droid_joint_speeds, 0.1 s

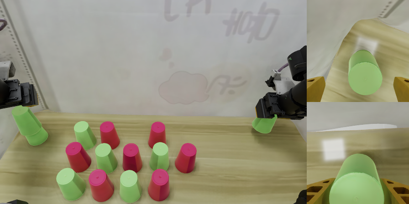R joints -6 75 50 -43 0 0, 288 -340 104, 37 -3 -93, -9 -100 -1, 47. L joints 17 77 64 -53 -2 0, 296 407 159, 37 15 -92, 30 -95 -4, 76. Camera -84 56 544, 70 -6 -71, -6 -100 2

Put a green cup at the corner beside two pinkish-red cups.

[0.01, 0.00, 0.01, 0.03, 0.00, 0.01, 0.62, 0.01, 0.01, 0.00, 0.01, 0.01, 0.01, 0.18]
